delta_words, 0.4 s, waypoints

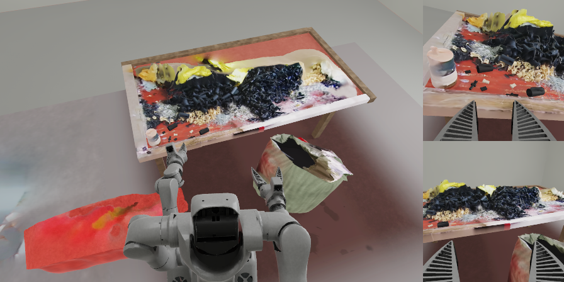R 273 1085 555, -3 36 93, 100 0 4, 119. L -177 1185 745, -6 57 82, 95 -23 23, 58. Camera 1320, 1 83 55, 100 -1 0

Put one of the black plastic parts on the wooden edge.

R close 1 L right 55 down 72 away 146 tipnear 26 ccw 1 tipleft 4 open 2
